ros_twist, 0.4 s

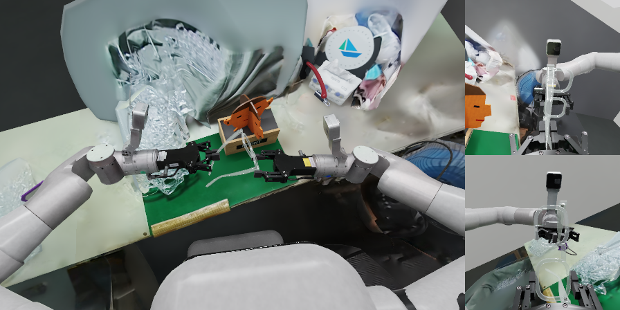R 313 -76 260, 12 99 9, 93 -7 -36, 46. L 349 27 279, -5 -100 1, -90 5 44, 6. Camera 119 20 844, 37 -5 -93, -15 -99 0

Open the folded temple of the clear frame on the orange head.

right_twist: {linear: {x: 0.002, y: -0.006, z: 0.006}, angular: {x: -0.17, y: 0.01, z: 0.05}}
right_gripper: {position: 0.000}
left_twist: {linear: {x: 0.005, y: 0.021, z: 0.007}, angular: {x: 0.17, y: -0.01, z: -0.06}}
left_gripper: {position: 0.002}
